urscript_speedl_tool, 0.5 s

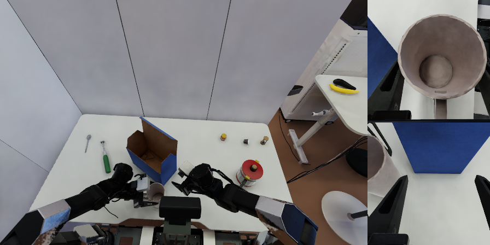R 3 710 274, -65 57 50, 61 0 80, 76. L -99 752 211, 82 57 8, 10 0 -99, 73. Camera 853, 2 78 62, 100 -3 0

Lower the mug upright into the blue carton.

speedl(in_tool([0.002, -0.002, -0.007, 0.01, 0.02, -0.01]), a=5) # right
rq_move(56) # right
speedl(in_tool([0.001, 0.001, 0.001, 0.01, 0.01, 0.00]), a=5) # left
rq_move(170) # left
